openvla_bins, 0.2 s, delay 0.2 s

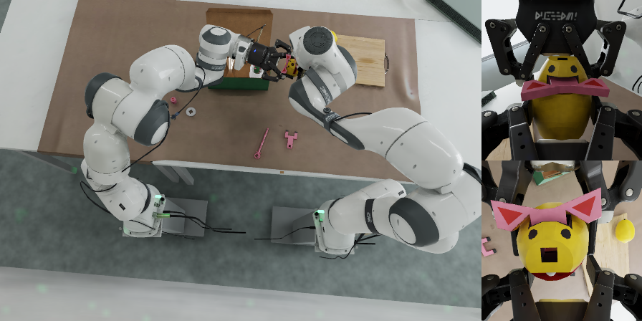R 222 -311 1048, 11 -8 99, 37 -92 -11, 64. L 186 -316 1030, 92 38 -9, -37 92 10, 59. Camera 1182, 1 -26 -97

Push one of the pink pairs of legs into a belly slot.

129 129 126 128 128 128 187 127 128 128 128 128 128 57
